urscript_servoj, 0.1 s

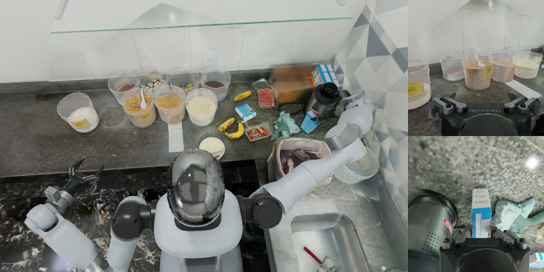R joints -126 -36 30 42 -83 4 62, 542 -665 278, 42 24 -88, -50 86 0, 29. L joints 103 -71 -106 -116 -25 30 79, 301 462 371, 89 -38 -26, -40 -92 -1, 102. Camera -187 -7 1390, 50 -3 -86, -6 -100 0
servoj([-2.2005, -0.6201, 0.5314, 0.7394, -1.4525, 0.0679, 1.0846]) # right
rq_move(182) # right
servoj([1.7895, -1.2344, -1.8518, -2.0170, -0.4442, 0.5249, 1.3816]) # left
rq_move(0) # left

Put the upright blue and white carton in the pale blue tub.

servoj([-2.1477, -0.6231, 0.5113, 0.7431, -1.4686, 0.0876, 1.1078]) # right
rq_move(202) # right
